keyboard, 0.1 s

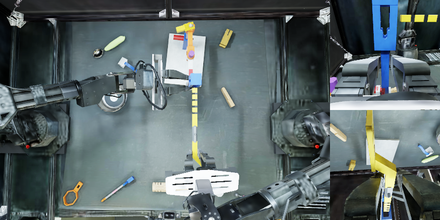R 60 568 -63, -5 89 45, -100 -3 -5, 12. L 57 618 124, 100 -1 -1, -1 8 -100, 12. Camera 855, -2 100 8, 100 2 0

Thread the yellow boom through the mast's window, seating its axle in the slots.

R> x12 L> x12
